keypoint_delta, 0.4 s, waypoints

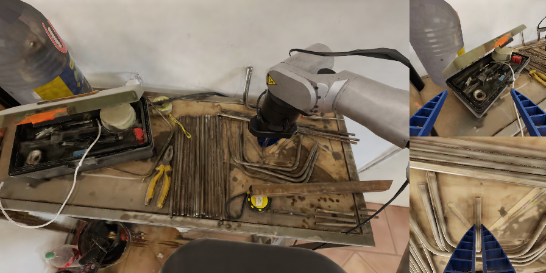R 178 599 303, 0 100 -1, 100 0 -9, 7. L -496 415 162, 52 26 81, 84 1 -54, 102. Camera 622, 0 87 49, 100 0 0

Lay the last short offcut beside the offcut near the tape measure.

R499476501506500500492500507
